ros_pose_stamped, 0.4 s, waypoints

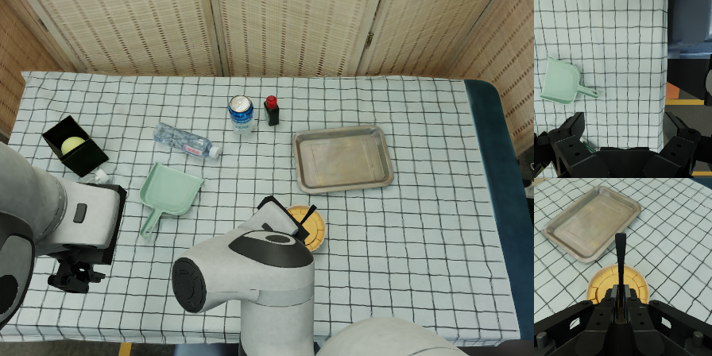R 422 -57 151, 45 -44 -78, -70 -71 0, 6. L 337 246 315, 2 -1 -100, -100 0 -2, 85. Camera 233 -17 858, 39 3 -92, 6 -100 -1
right_pose: {position: {x: 0.4223, y: -0.0570, z: 0.1510}, orientation: {x: 0.873, y: -0.357, z: 0.308, w: 0.128}}
right_gripper: {position: 0.0055}
left_pose: {position: {x: 0.3370, y: 0.2464, z: 0.3154}, orientation: {x: -0.706, y: 0.708, z: -0.008, w: 0.004}}
left_gripper: {position: 0.0849}

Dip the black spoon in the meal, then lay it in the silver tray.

right_pose: {position: {x: 0.4436, y: -0.0629, z: 0.1392}, orientation: {x: 0.870, y: -0.356, z: 0.316, w: 0.131}}
right_gripper: {position: 0.0001}
